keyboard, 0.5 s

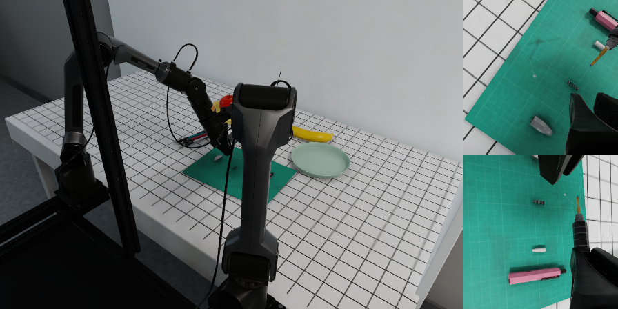R 82 570 840, -12 82 57, 56 -41 71, 13. L -5 593 892, 47 88 -4, -2 -3 -100, 17. Camera 668, 1 56 83, 100 -1 0

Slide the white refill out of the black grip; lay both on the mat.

R> a23 f1 w11 q2 x13 L> a5 r13 w5 e28 l3
